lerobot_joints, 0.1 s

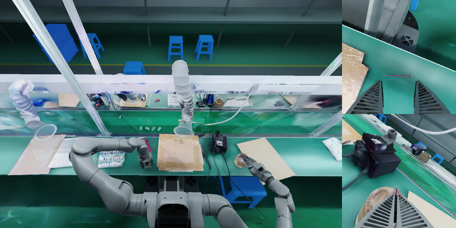R joints -149 -44 56 -96 29 16 46, 373 -571 92, 85 25 -47, 46 -77 44, 1. L joints -48 54 153 -136 1 1 -56, 334 196 29, 0 0 -100, -37 93 1, 64. Camera -111 11 1214, 64 0 -77, 0 -100 0
{"right_j1.pos": -149.1, "right_j2.pos": -44.2, "right_j3.pos": 56.4, "right_j4.pos": -95.9, "right_j5.pos": 29.1, "right_j6.pos": 15.7, "right_j7.pos": 45.5, "right_grip.pos": 1, "left_j1.pos": -47.7, "left_j2.pos": 54.2, "left_j3.pos": 152.8, "left_j4.pos": -136.2, "left_j5.pos": 1.0, "left_j6.pos": 1.0, "left_j7.pos": -55.6, "left_grip.pos": 53}

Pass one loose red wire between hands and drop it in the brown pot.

{"right_j1.pos": -149.1, "right_j2.pos": -44.2, "right_j3.pos": 56.4, "right_j4.pos": -95.9, "right_j5.pos": 29.1, "right_j6.pos": 15.7, "right_j7.pos": 45.5, "right_grip.pos": 0, "left_j1.pos": -47.7, "left_j2.pos": 54.2, "left_j3.pos": 152.8, "left_j4.pos": -136.2, "left_j5.pos": 1.0, "left_j6.pos": 1.0, "left_j7.pos": -55.6, "left_grip.pos": 55}
